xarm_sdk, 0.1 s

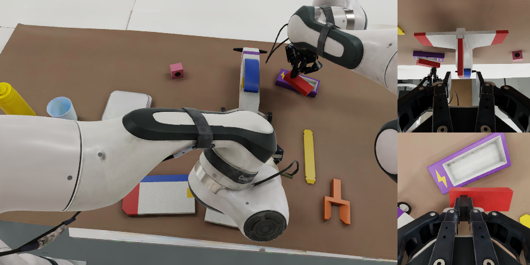R 691 -274 100, 1 3 -100, -68 -74 -3, 13. L 378 -111 183, 81 -4 -59, 6 100 1, 41. Camera -4 8 856, 49 3 -87, 9 -100 2
right.set_servo_cartesian([691.3, -274.0, 100.3, -178.3, 1.0, -42.5])
right.set_gripper_position(126)
left.set_servo_cartesian([378.1, -110.8, 182.8, 179.4, 54.1, 176.3])
left.set_gripper_position(396)

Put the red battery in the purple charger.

right.set_servo_cartesian([714.9, -293.1, 92.4, -180.0, -0.1, -22.4])
right.set_gripper_position(0)
left.set_servo_cartesian([378.0, -110.8, 182.8, 179.4, 54.0, 176.3])
left.set_gripper_position(388)
